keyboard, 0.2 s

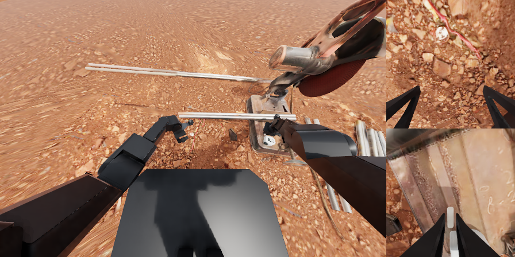R 520 686 355, 10 98 18, 89 -1 -45, 17. L -83 654 322, 11 99 6, 46 0 -89, 100. Base. Camera 787, 0 87 49, 100 0 0

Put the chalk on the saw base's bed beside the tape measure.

R> r1 z34 L> r1 w1 x1
